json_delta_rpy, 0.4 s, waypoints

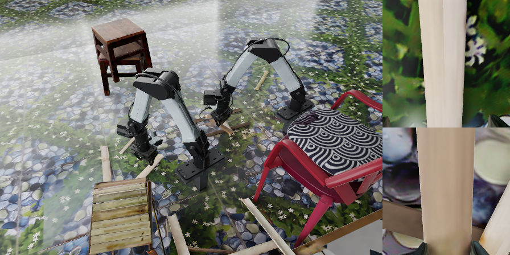R 226 -5 57, 12 -2 -99, 11 -99 3, 26. L 226 433 62, -2 0 -100, -93 -37 2, 57. Camera -552 726 1049, 59 -41 -70, -58 -81 -1

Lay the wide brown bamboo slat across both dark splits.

{"right": {"position": {"x": 12.9, "y": -101.3, "z": -13.8}, "rotation": {"roll": 1.3, "pitch": -3.8, "yaw": -20.5}, "grip": 0.21}, "left": {"position": {"x": 0.1, "y": -0.1, "z": 0.0}, "rotation": {"roll": -0.1, "pitch": -0.1, "yaw": 0.0}, "grip": 0.59}}
